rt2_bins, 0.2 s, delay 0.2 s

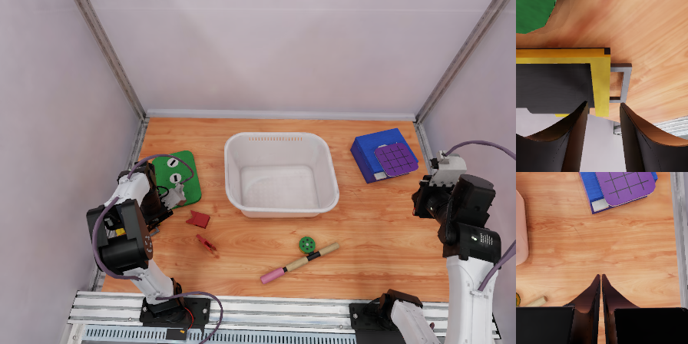R 266 -347 260, 81 -2 -58, -3 -100 0, 0. L 243 440 40, -12 13 -98, -75 -66 1, 32. Camera -89 48 970, 51 3 -86, 3 -100 -1

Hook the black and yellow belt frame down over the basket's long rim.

0 128 128 128 128 128 128 255 128 128 124 128 128 128 161
